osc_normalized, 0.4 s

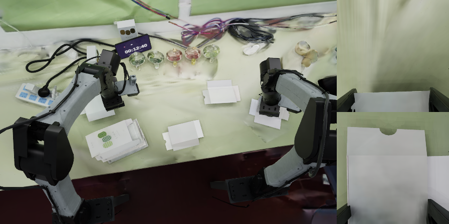R 287 -444 21, -10 -43 -90, -90 42 -10, 68. L 396 167 49, 13 2 -99, -97 -19 -13, 68. Camera 62 3 809, 31 -4 -95, -14 -99 0

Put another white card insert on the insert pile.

[0.000, 0.000, 0.000, 0.000, 0.000, 0.000, -0.33, -0.007, -0.318, 0.079, -0.024, -0.071, -0.119, -0.34]
